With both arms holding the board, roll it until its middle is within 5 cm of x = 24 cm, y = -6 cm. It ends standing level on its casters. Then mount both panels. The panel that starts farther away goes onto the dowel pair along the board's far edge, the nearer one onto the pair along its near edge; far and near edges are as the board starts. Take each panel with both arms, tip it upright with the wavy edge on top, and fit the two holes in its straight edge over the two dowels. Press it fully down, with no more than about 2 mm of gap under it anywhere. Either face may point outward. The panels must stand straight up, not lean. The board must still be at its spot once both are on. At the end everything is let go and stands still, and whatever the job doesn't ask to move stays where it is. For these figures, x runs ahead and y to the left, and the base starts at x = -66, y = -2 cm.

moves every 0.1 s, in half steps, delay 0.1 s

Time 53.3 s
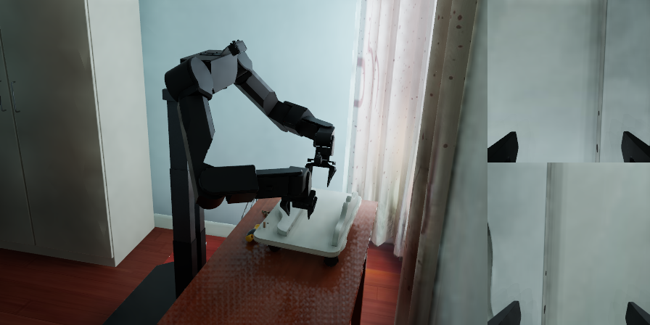C521 R548689618508594533595503468068e479637564 L572688681489594468405500533068e549633765

R472486511501498496505 L468488512497500499505
R475488508 L475492512
R486488502 L483490507
R490488503e493486485 L487492506
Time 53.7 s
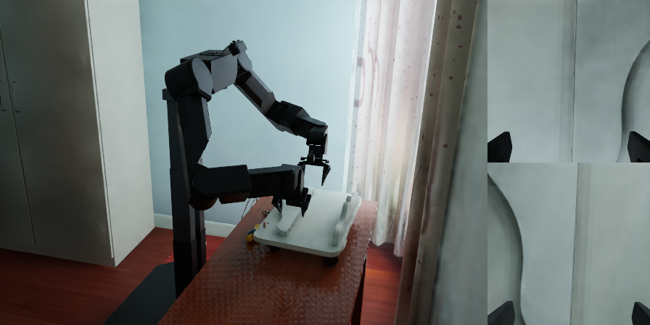C521 R542688621509594534595502468074e475637564 L566687683489594468406501533075e546634769

R492490501e495484485 L490492507
R491490499 L492492509
R495486504 L492492509
R491490505 L490492507
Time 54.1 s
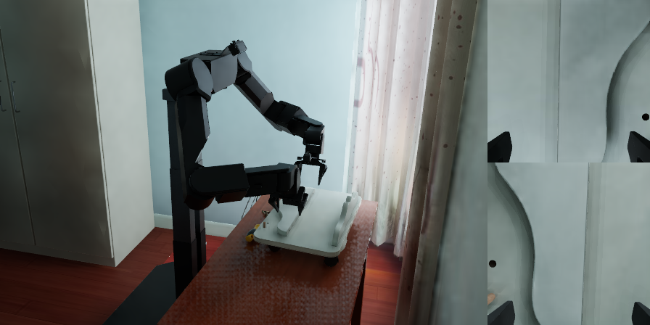C521 R540687621510594534595502467074e473636562 L563687684489594468406501533075e544634770

R494494500 L496494506
R499494498 L504492505
R505492496 L508492504
R506492498 L508492504
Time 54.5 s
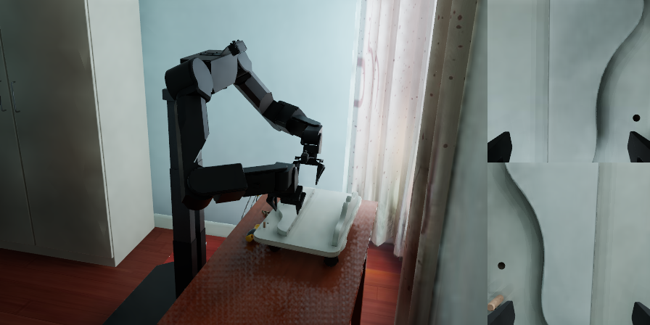C521 R538687622510593534595502468074e472636562 L561687684489594468406500533075e543634771

R505492496 L508494504
R505492496 L507494502
R505494496 L505496503
R506494498
R504496499
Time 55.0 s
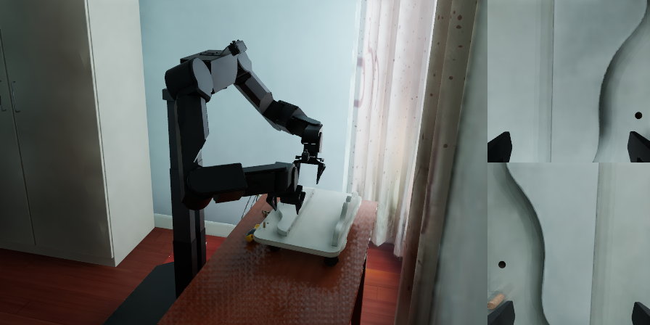C521 R538687622510593534595501468074e472636562 L562686685490594467405501533075e543634772

R506496498
R504496499
R506496498
R504498499
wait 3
R499508503 L484508476500500500510
R497516505500502500500 L468518453500502500510
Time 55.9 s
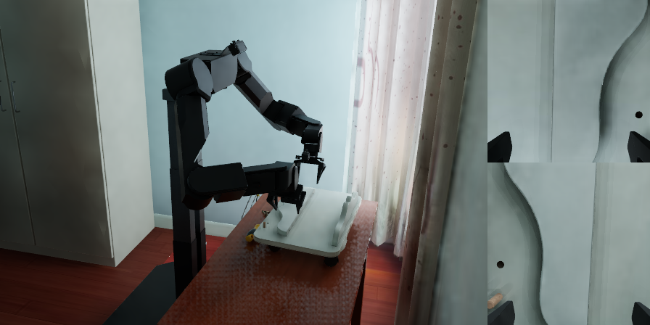C521 R539686622511593534595501468074e472635562 L562686685490594467405501532077e543634771

R494522508 L456520443498506501506
R489526512 L444520430497508503511
R483532514503504503500 L447522433500506500510
R484532516503504503500 L451520438499506503506
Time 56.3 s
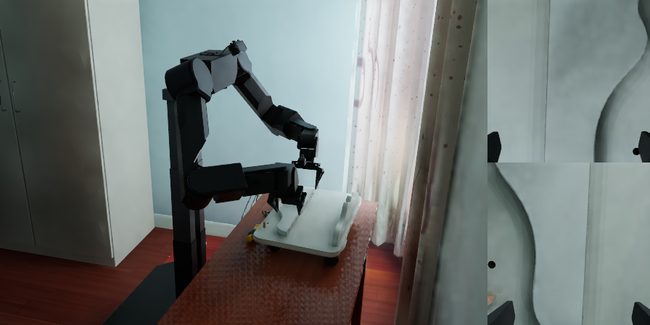C521 R539688622513594532594498467074e472636562 L557689676492594467405502531091e542639766

R486536515504502505500 L453522444497508503507
R492536513 L468526458500506500506
R490536509502504506500 L469526462
R488530510 L476524472
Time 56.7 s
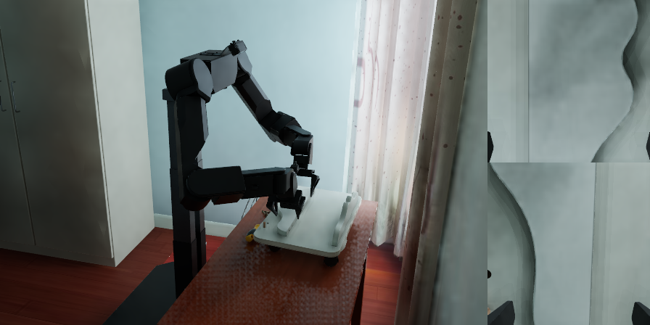C521 R539692623514593533594498466074e471638563 L551692668491594466406503534099e541644759

R490532509 L483526480e504504480
R492532509 L488528487e505502484
R488532510 L493528490
R488530510 L496522489
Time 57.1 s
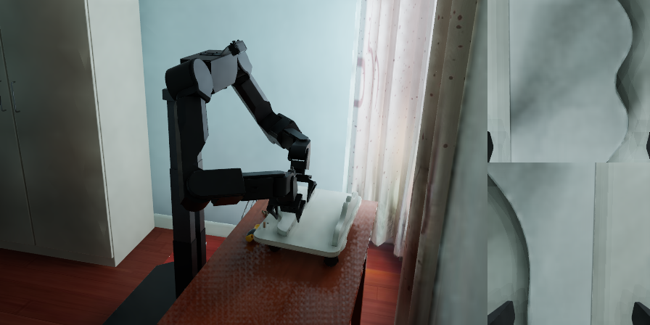C521 R539695623514593533594498465074e471639564 L548696665490594466406502534099e540645757

R488530510 L493522485
R488530510 L493520485
R487532511 L493520485
R487526511 L492516488
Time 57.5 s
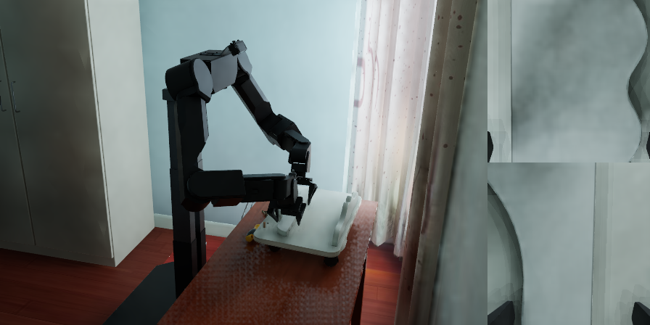C521 R540698623514593533594498465074e471640565 L549699664491594466406503533099e540646756

R485520511 L493512492
R487514511 L491508492
R487514511 L493508492
R487514511 L491508492
R487514511 L491508492
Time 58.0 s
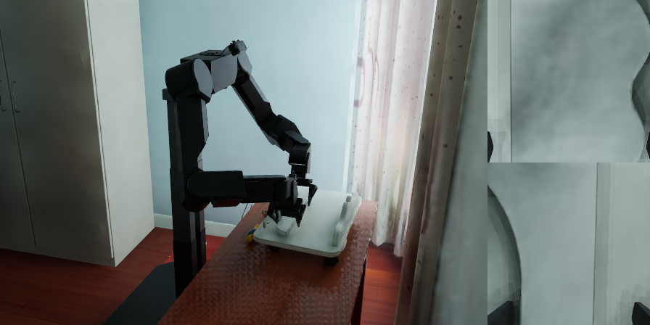C521 R539699623513593533594499465074e471640566 L549700664491594466406503534099e540646755

R490512507 L496506493
R495506504 L499504496
hold
hold
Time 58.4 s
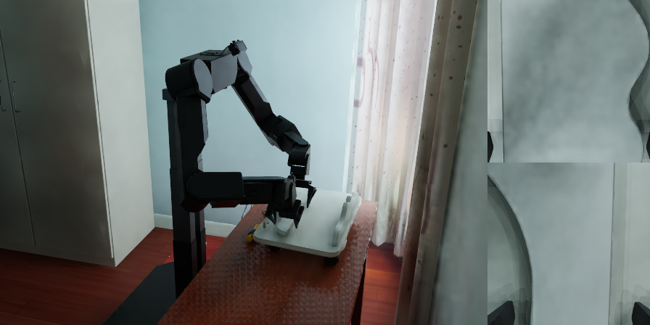C521 R538701624512593534594500465074e470641566 L548701663490594467406502534099e540647754

hold
R500500500500500500460 L500500500500500500460
R502500499500500500460 L500500500500500500460
R502500499500500500460 L500498500500500500460
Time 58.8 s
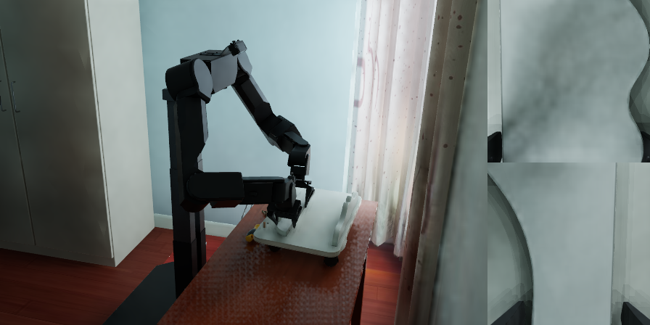C521 R538701624512593534594501465053e470641566 L548701663490594467406502534083e540647754

R502500499499500498460 L500498500500500500460
R502500499499500498460 L500500500500500500460
R500500500500500500460 L500500500500500500460
R500478500 L500476500
